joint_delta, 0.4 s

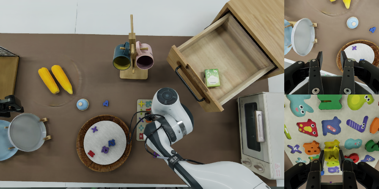R joints 9 21 21 -112 2 118 32, 464 -94 29, -26 1 -97, -4 -100 0, 32. L joints 0 -4 -2 -93 1 82 -20, 497 408 352, -10 1 -99, 35 -94 -4, 40. Camera 481 -15 859, 15 0 -99, 1 -100 0

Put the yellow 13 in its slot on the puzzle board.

R499504500508499493495468 L500500500500500500500501
